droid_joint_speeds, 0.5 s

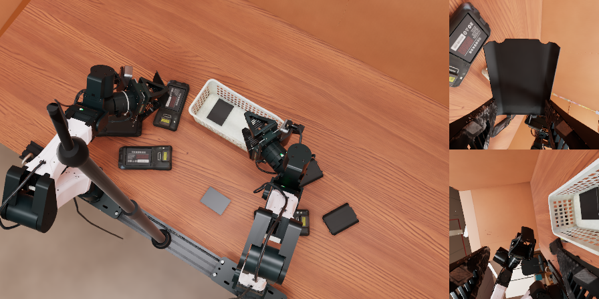R joints 11 96 34 48 -59 87, 341 -39 186, 35 93 -12, -17 -6 -98, 79. L joints 12 58 27 -8 41 -71, 295 201 165, 71 -51 -48, 47 -15 87, 59. Camera -54 -205 1394, 24 15 -96, 52 -85 0

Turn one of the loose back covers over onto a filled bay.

[0.01, 0.35, 0.17, 0.76, -0.42, 0.46, 0.18, -0.25, 0.50, -0.26, 1.24, 0.44, -0.40, 0.46]
